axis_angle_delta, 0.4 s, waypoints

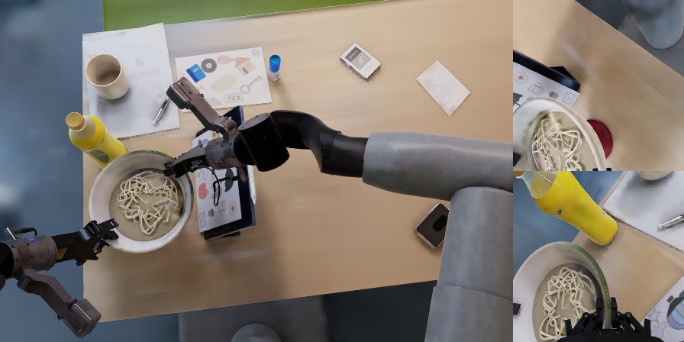R 434 113 125, 16 70 -69, 60 -63 -50, 9. L 299 244 126, 20 -50 -84, -59 63 -51, 8. Camera 163 -24 965, 27 -3 -96, -12 -99 0

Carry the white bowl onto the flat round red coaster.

right position: -0.6 0.3 -2.9; rotation: -0.30 0.85 0.43 0.6; gripper: 0.0
left position: -0.5 0.5 -2.7; rotation: 0.00 0.94 0.34 0.9; gripper: 0.0
